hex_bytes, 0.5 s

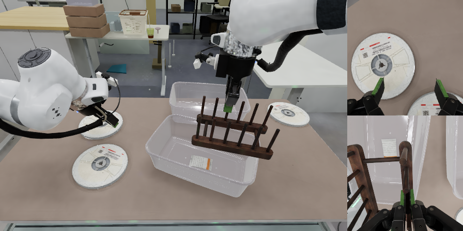R 170 331 462, 0 100 -1, 24 1 97, 9. L -240 463 551, 16 88 45, 86 11 -51, 87. Camera 544, 1 62 78, 100 -2 0

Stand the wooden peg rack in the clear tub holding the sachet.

B1F7AA87F7FF802829FFA800800800800800800003
